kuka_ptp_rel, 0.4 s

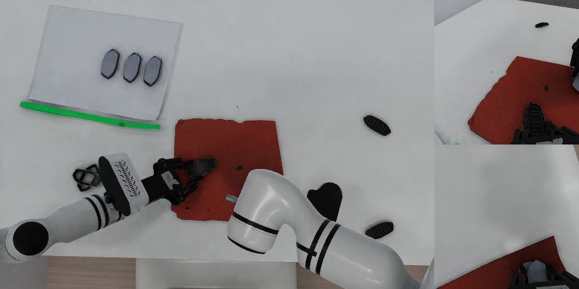R joints 43 93 -148 -92 53 71 173, 246 -169 22, 1 0 -100, -97 24 -1, 31. L joints -49 -99 0 -81 29 20 81, 297 -20 22, 35 -59 -73, -86 -51 0, 29. Camera 282 -191 843, 9 14 -99, 3 -99 -14

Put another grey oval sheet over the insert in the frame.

R: PTP_REL {A1 0.21, A2 0.06, A3 0.27, A4 0.59, A5 0.66, A6 0.03, A7 -0.70}
R: GRIP(19.1)
L: GRIP(18.6)
